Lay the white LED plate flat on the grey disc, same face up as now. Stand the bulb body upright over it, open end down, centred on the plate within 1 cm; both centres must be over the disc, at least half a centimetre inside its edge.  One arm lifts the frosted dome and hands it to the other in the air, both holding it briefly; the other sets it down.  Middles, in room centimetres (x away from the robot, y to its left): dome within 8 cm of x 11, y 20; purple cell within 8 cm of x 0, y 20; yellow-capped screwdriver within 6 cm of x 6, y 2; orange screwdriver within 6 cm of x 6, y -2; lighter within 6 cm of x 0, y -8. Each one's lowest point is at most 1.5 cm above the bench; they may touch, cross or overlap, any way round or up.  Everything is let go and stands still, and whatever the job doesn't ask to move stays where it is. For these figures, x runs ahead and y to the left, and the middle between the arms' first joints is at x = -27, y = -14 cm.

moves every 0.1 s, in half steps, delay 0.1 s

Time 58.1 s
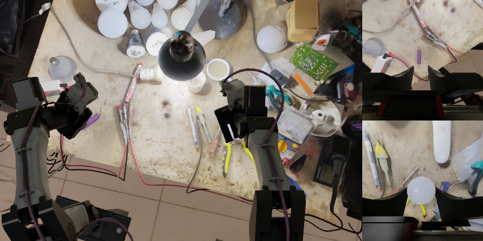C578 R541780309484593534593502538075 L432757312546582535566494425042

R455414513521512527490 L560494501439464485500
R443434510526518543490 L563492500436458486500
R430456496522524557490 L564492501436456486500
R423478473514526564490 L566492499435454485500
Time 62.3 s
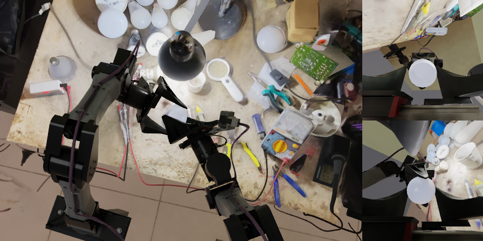C578 R494747311456502590547586521075 L498751308585546473549451572086

L499480502
L497480501
L497484501
L497490501
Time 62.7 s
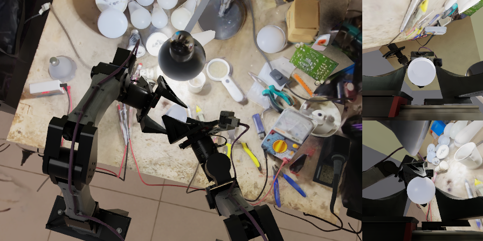C578 R494747311456502590547586521075 L498750308585545474549450572086

hold
hold
hold
L500500500499500502492
L500500500499500502492
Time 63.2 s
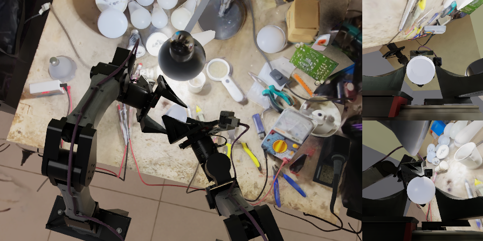C578 R494747311456502590547586521075 L498749308585545474548450571085

L500500500500500500484
L500500500500500500484
L500500500500500500484
L500500500500500500484
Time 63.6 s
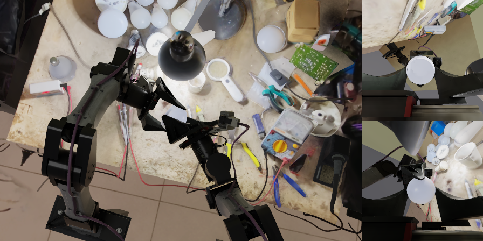C578 R494747311456502590547586521075 L498749308585545474548450571072

L500500500500500500492
L500500500500500500492
L500500500500500500492
hold
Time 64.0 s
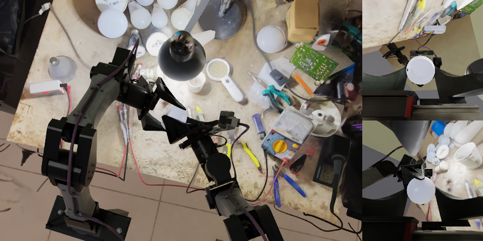C578 R494747311456502590547586521075 L498749308585545474548449571072

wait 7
R500500500502500501514
R500500500502500501513
R500500500500500500510
R500506500
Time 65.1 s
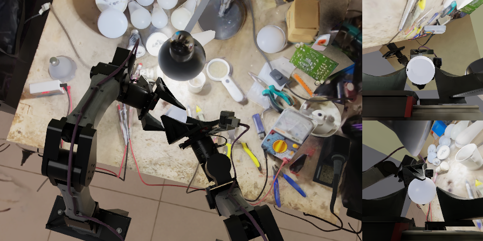C578 R494746311456501590546586522086 L498749308585545474548449571072

R500504500
R500504500
R508504482
R518504462
R528500445
R533494440
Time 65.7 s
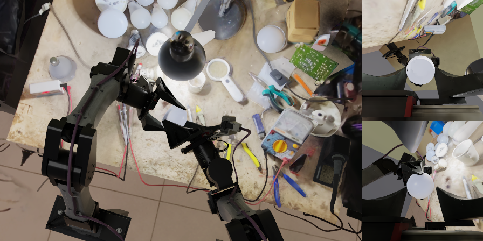C578 R495747307456503590547586520086 L498749308585545474548449571072

R529494447
R525498457
R518498478 L487504506509500508490
R511498493 L475506515517502515490
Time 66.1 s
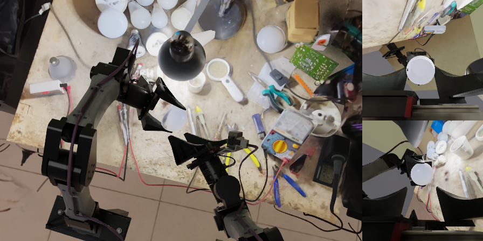C578 R499747298456502590547586521086 L498749308585545474549450571072

R508498502 L454510526535506528490
R508498502 L435510543550508537490
R506498501 L425510556565512543490
R506498501 L420512557569514548490
